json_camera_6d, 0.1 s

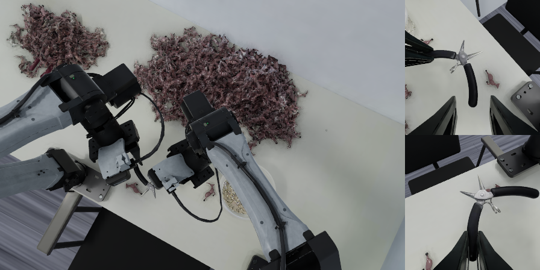R -70 101 631, -57 53 64, -59 -80 14, 12. L -162 66 612, 28 68 68, -90 44 -7, 38. Camera 753, 0 -15 -99
{"right": {"position": [-0.070, 0.101, 0.631], "rotation": [-0.580, 0.294, -0.760, -0.586, -0.798, 0.138], "gripper": 0.012}, "left": {"position": [-0.162, 0.066, 0.612], "rotation": [0.347, 0.589, -0.729, -0.895, 0.439, -0.071], "gripper": 0.038}}

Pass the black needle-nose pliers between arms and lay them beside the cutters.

{"right": {"position": [-0.070, 0.101, 0.631], "rotation": [-0.579, 0.295, -0.760, -0.586, -0.798, 0.137], "gripper": 0.000}, "left": {"position": [-0.164, 0.068, 0.611], "rotation": [0.355, 0.589, -0.726, -0.894, 0.440, -0.080], "gripper": 0.038}}
